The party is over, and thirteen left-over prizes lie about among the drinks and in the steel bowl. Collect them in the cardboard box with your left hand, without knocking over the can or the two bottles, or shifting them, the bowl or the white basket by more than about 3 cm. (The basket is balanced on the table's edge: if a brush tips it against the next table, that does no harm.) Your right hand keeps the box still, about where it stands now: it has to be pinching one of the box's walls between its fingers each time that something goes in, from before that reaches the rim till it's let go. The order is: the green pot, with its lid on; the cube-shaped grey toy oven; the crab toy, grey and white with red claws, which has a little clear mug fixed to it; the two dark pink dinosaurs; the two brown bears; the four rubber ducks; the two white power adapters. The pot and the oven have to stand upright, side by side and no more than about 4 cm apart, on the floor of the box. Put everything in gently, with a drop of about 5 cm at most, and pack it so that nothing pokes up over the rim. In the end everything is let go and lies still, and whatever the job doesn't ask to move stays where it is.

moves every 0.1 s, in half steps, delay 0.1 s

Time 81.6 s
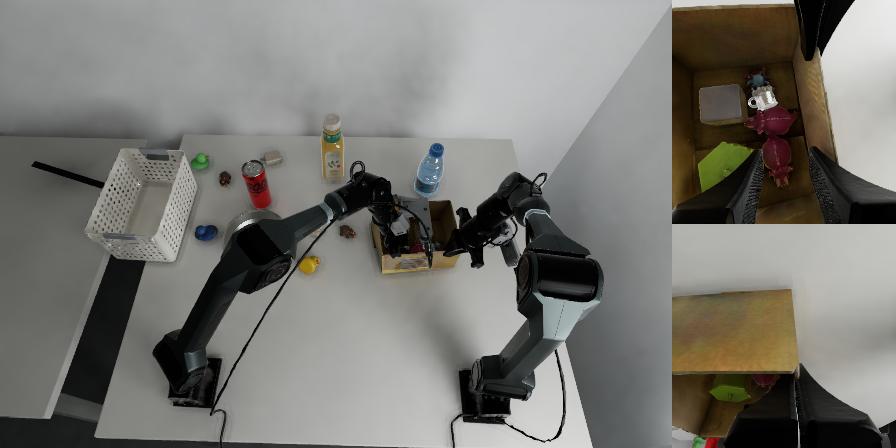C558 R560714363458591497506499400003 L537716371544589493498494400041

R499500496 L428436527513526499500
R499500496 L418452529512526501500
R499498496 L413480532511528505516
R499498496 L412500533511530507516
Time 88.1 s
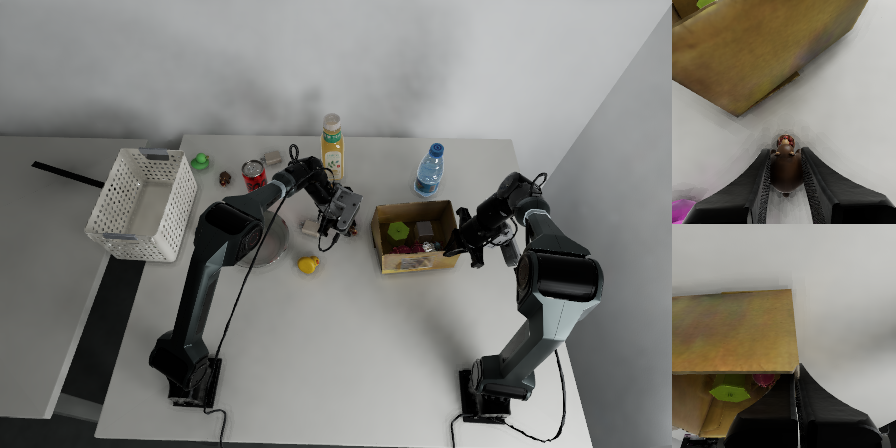C558 R560714363458591497506499400003 L505731390546588484454508411028

R499500496 L500454492502498500490
R499498496 L502432490504498499490
R499498496 L510412494509498498490
R497498495 L515402497513498495490
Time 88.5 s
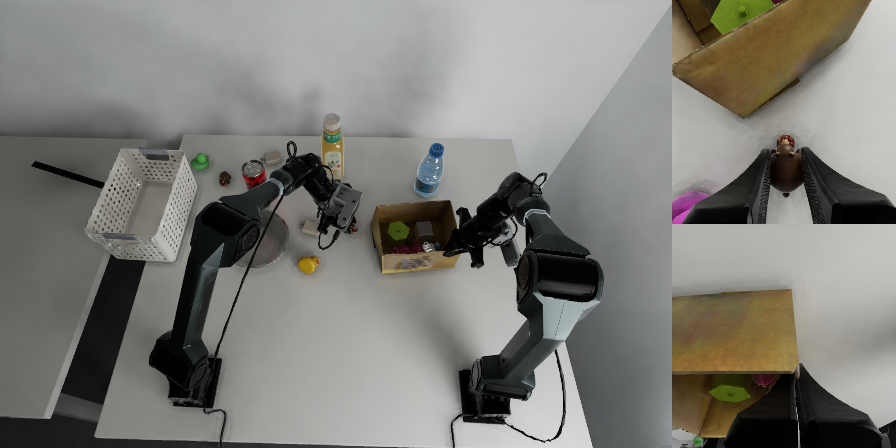C558 R560714363458591497506499400003 L505726390547587486456509411028

R499498496 L527400498516498493490
R499500496 L536398502518498492490
R499500496 L547400502517496487490
R499498496 L552404504516496485490
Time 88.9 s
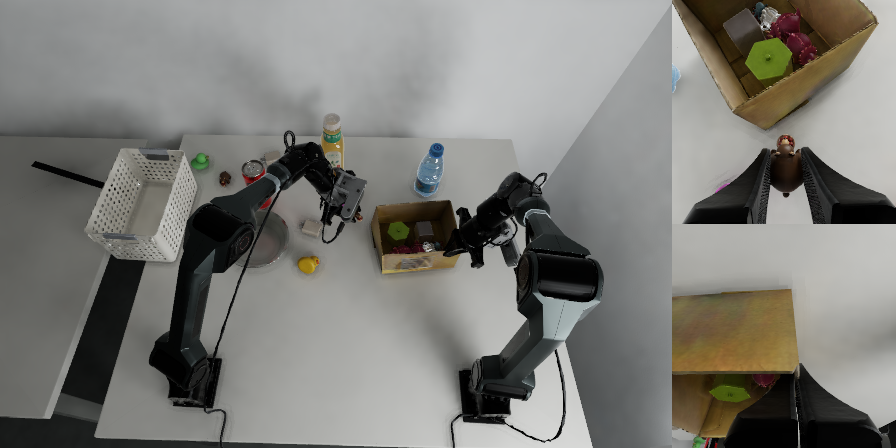C558 R560714363458591497506499400003 L508713391550586493458516411028

R499498496 L556422505514496485490
R499498496 L556438505511496486490
R499500496 L552450504509496486490
R499500496 L548458505507496487490
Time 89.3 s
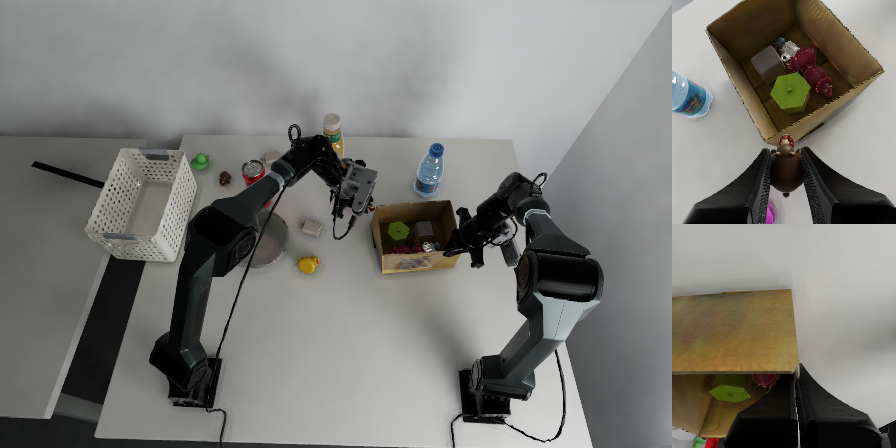C558 R560714363458591497506499400003 L515704391554584498461523411028

R497500495 L536470506507496489490
R497498495 L533478508506498491490
R499498496 L531482507506498493490
R499500494 L533480508506498493490
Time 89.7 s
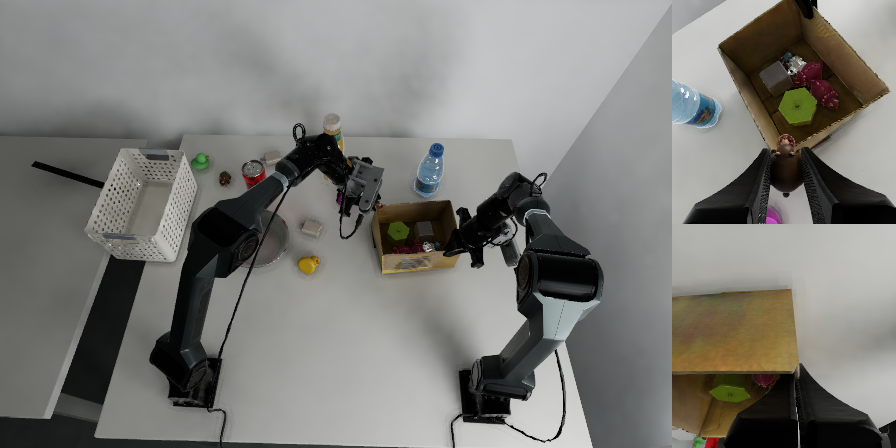C558 R560714363458591497506499400003 L519702391556582498461525411028

R497500495 L534480506506498491490
R499498496 L534480506506498491490
R499498496 L534480506506498491490
R499500496 L529478509506498493490
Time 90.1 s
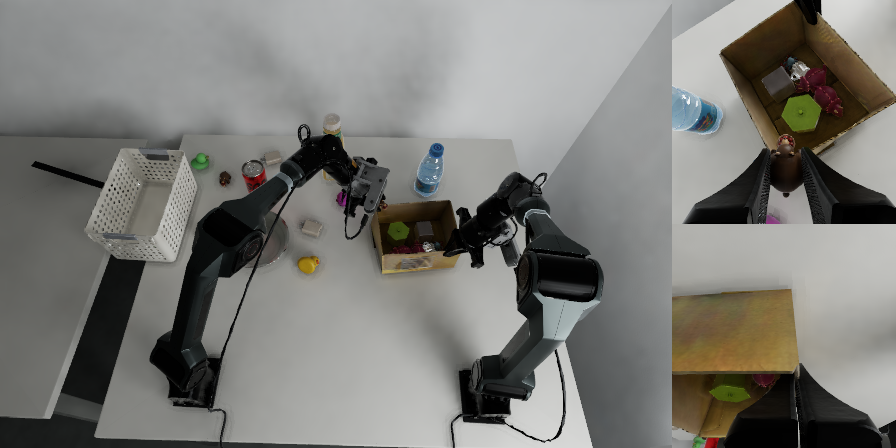C558 R560714363458591497506499400003 L522702391557582498461525411028

R497498495 L523478507508498494490
R499498496 L517478506508498494490
R499498496 L515480505505498495490
R497498495 L513480505505498495490
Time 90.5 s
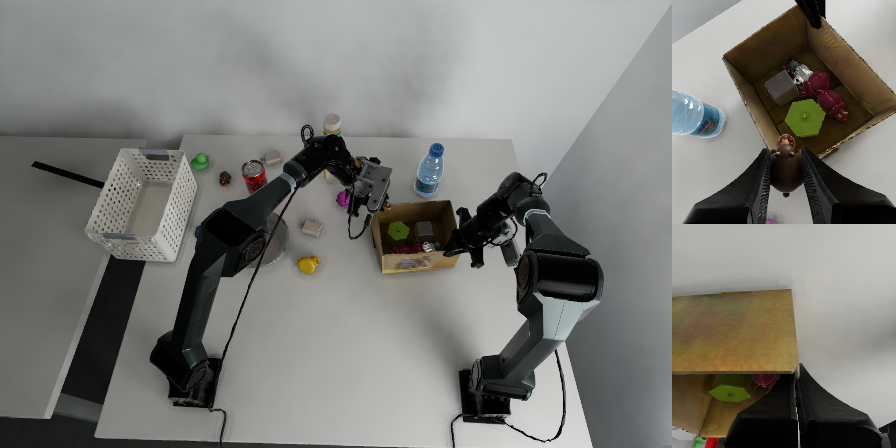C558 R560714363458591497506499400003 L524702391558582498462525411028

R499500494 L513480505505498495490
R499500496 L511482505505498495490
R499500496 L509484506505498495490
R499498496 L505488505
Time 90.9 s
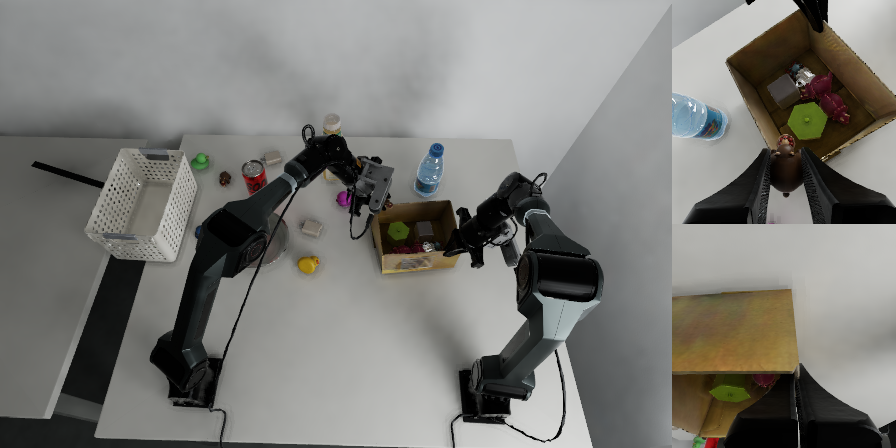C558 R560714363458591497506499400003 L525701391559581499462527411028

R499498496 L503490503
R499500496 L502490500
R497500495 L500492500
R499498496 L500492500
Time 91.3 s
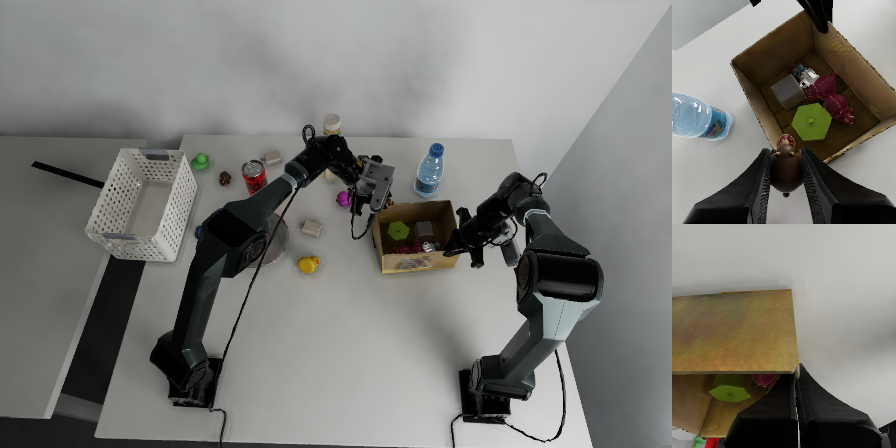C558 R560714363458591497506499400003 L525701392559580501463528411028

R499498496 L500494500
R499500496
R497498495
R497498495
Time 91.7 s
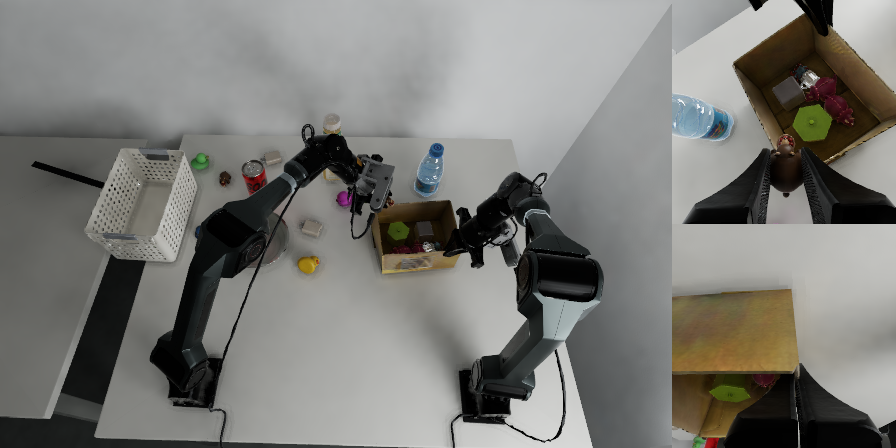C558 R560714363458591497506499400003 L525700392560580501463528411028

R499498496
R499500496
R499500496
R499498496
R499498494
R499498496
R499500496
R497500495
R499498496 L516506500500498498490
R499498496 L534512502501496496490
R499500496 L560518499502494492490
R499498496 L577528495500494492490
R499498496 L584538492498494491490
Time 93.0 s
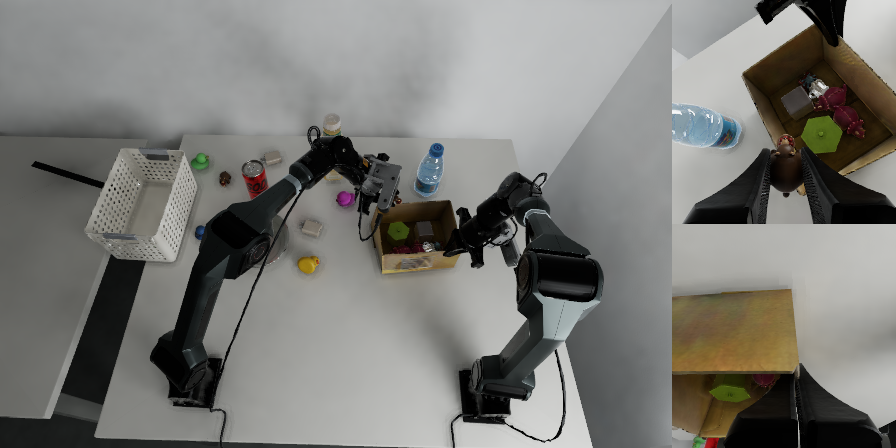C558 R560714363458591497506499400003 L530699392562578503465531412028

R497500493 L586540491498494489490
R497500493 L579538493498494489490
R499500496 L577534495498494489490
R499500496 L569530495500494492490
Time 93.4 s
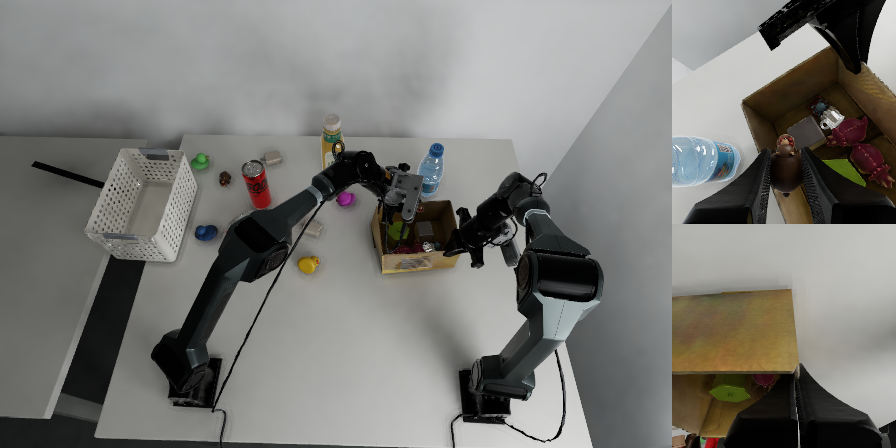C558 R560714363458591497506499400003 L545705390567575505469533411028

R499498496 L562528496500492492490
R499498496 L556524496502492492490
R499500496 L551524499502494492490
R499498496 L542524503502494492490
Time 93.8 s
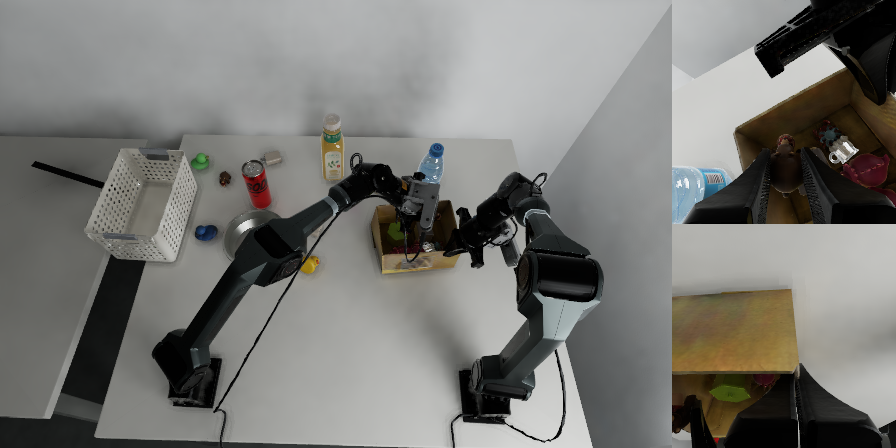C558 R560714363458591497506499400003 L555709388570572505473533410028

R499498496 L536524506504494493490
R499500496 L527524508503494495490
R499498496 L523520509503496495490
R499498496 L517514508
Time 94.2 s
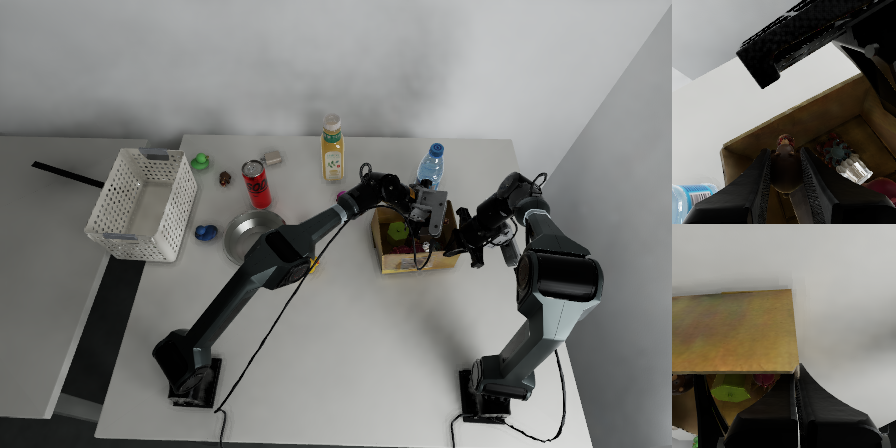C558 R560714363458591497506499400003 L560714388571570506475534409028

R497500495 L513510507
R499500496 L508502508503496497514
R499500496 L506496508503496497511
R497498495 L506494508503496497509
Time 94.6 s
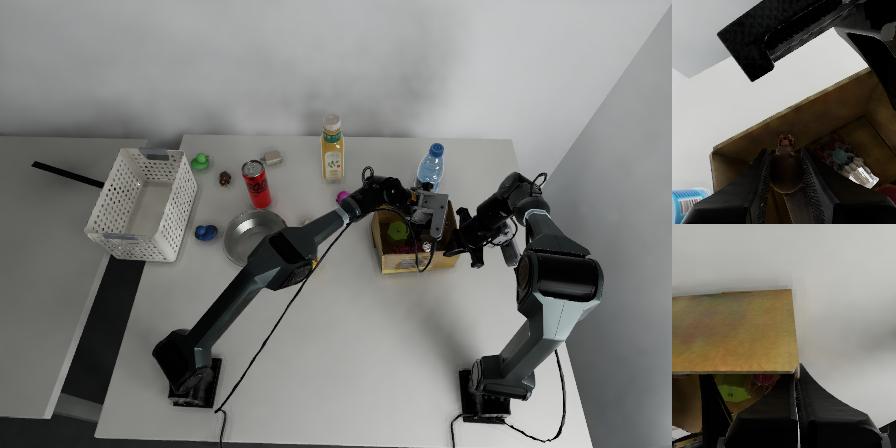C558 R560714363458591497506499400003 L561717388571570506475534409033

R497498495 L507494506
R499500496 L505496505
R499500496 L505496505
R497498495 L495494505502496502500
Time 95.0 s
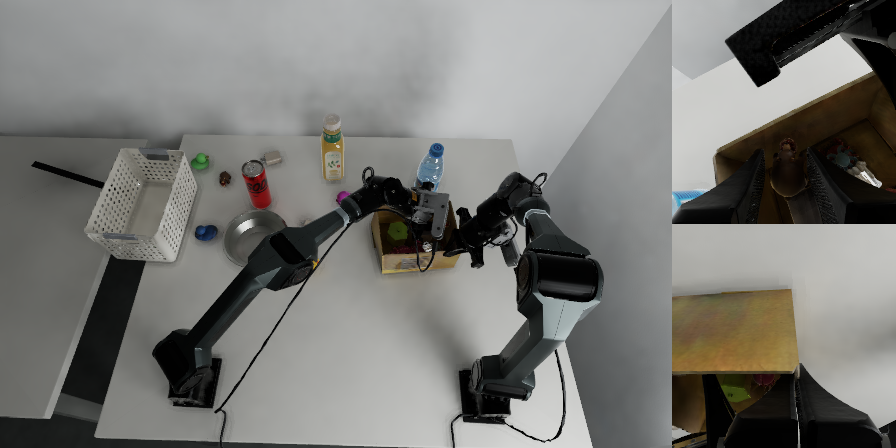C558 R560714363458591497506499400003 L562717388572569507476534409038

R499500496 L487492505501494504500
R499500496 L470486507498488510500
R499498496 L455474508495482511500
R499498496 L440458513491476510500
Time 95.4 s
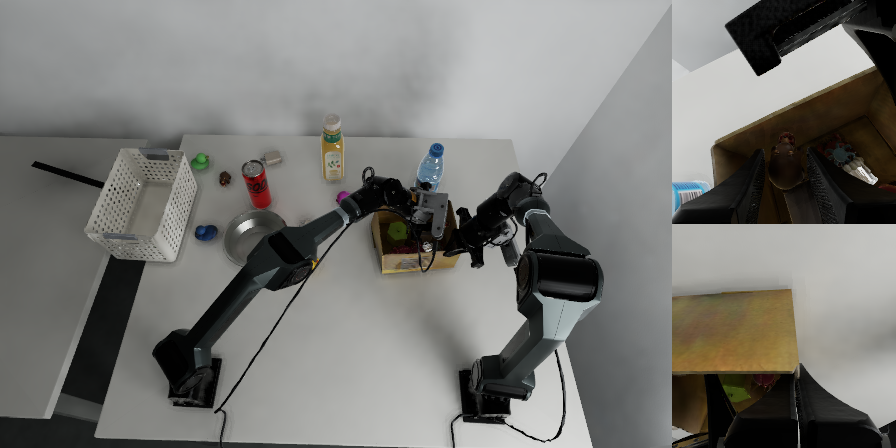C558 R560714363458591497506499400003 L561717388570571508478532408038

R497500493 L431450517490472510500
R497498495 L421452525488470509500
R499500496 L410460533487468511500
R499500496 L401472537485470511500
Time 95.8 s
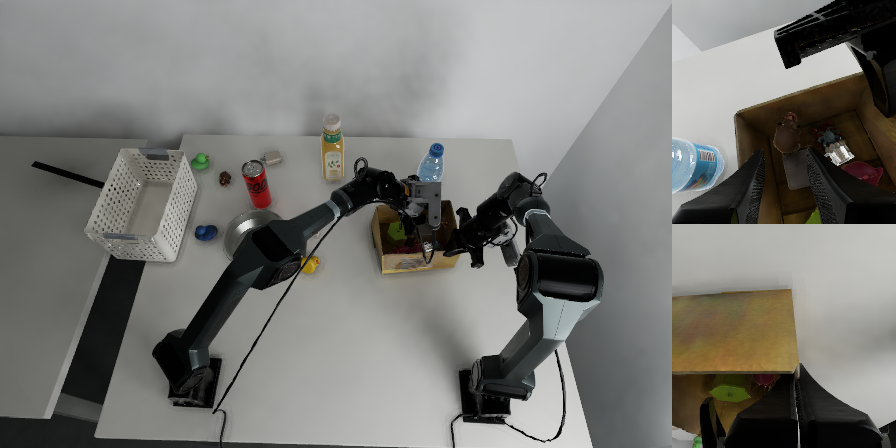C558 R560714363458591497506499400003 L551709389565575513491525403038

R499498496 L399482537485470513500
R499498496 L401488539487472513500
R499498496 L403490540487472511500
R497498495 L402494541489472512500
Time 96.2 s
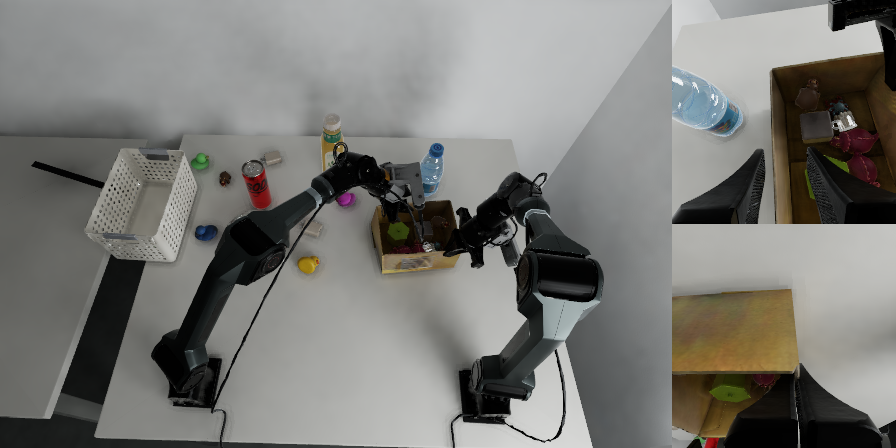C558 R560714363458591497506499400003 L538704394559579518507517402038

R499500494 L400496543489472512500
R499498496 L400500543489472512500
R499500496 L400502541490472510500
R499498496 L400504541490472510500
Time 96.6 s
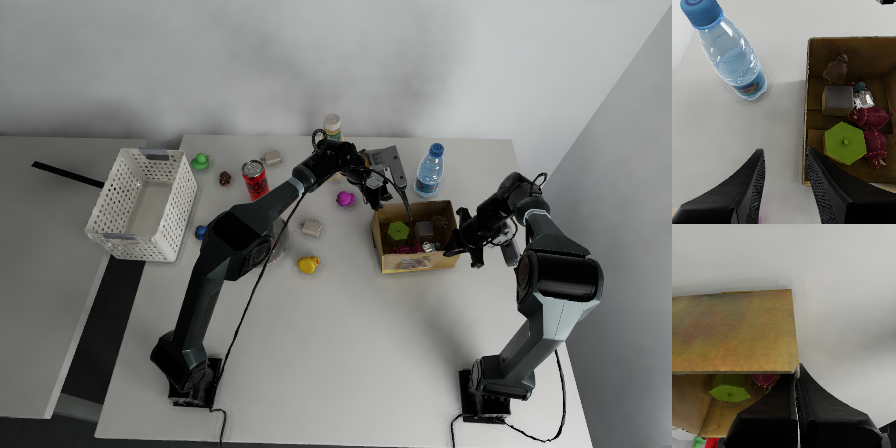C558 R560714363458591497506499400003 L524701401554581522522512403038

R499498496 L400504541490472510500
R499500496 L400504541489472512500
R499500496 L399506539489472512500
R499498496 L397506538489472512519
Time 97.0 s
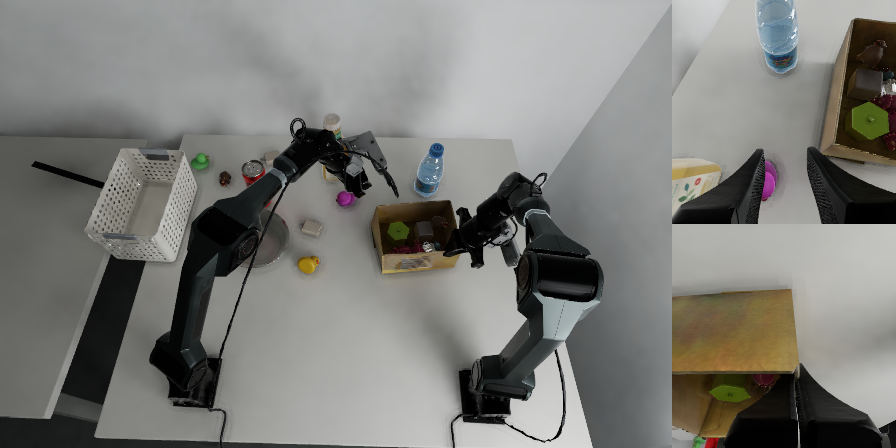C558 R560714363458591497506499400003 L511699408549584526537507407038

R499498496 L397506538491472510519
R497500495 L397506536491472510510
R499498496 L397506536490472510500
R499498496 L396508534490472510500
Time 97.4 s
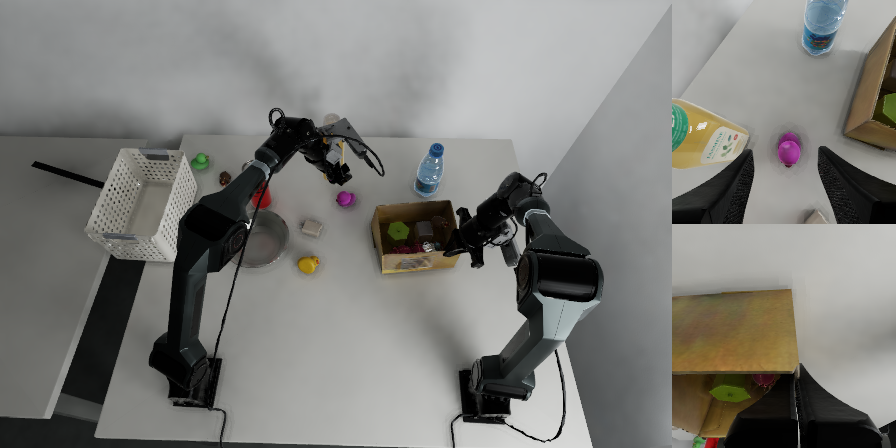C558 R560714363458591497506499400003 L497698414543585530551505414056

R497498495 L396506534491472510500
R497500495 L396506536491472510500
R499500496 L396504534491470510500
R499498496 L396506534491470510500
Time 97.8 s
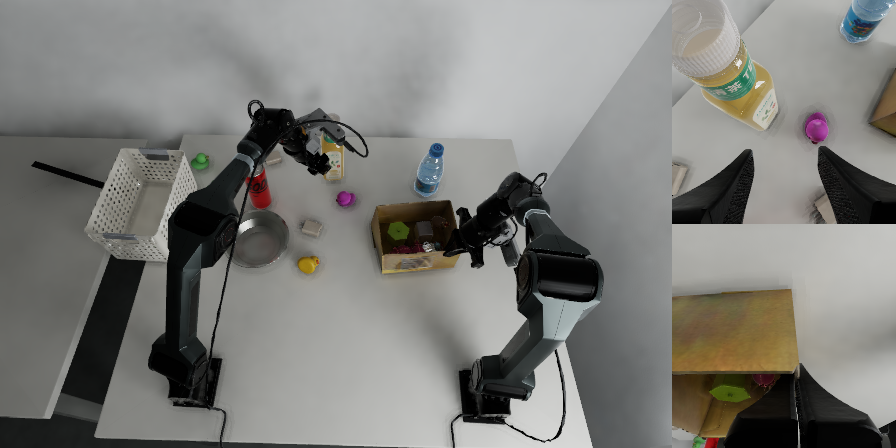C558 R560714363458591497506499400003 L484697420537587532563502423056

R499498496 L394512531489470512500
R499498496 L394518531489470512500
R497500495 L393524529487470511500
R497500495 L391528527487470511500
